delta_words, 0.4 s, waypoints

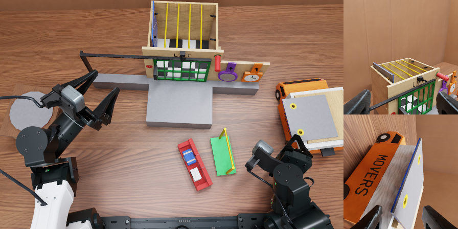R 312 747 180, 34 38 86, 14 -93 35, 40. L -153 587 276, 62 -14 77, 78 -1 -63, 60. Camera 893, 0 94 33, 100 0 0

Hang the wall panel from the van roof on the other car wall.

R right 2 down 3 away 6 tipaway 1 tipleft 1 open 1 L tipaway 0 close 1
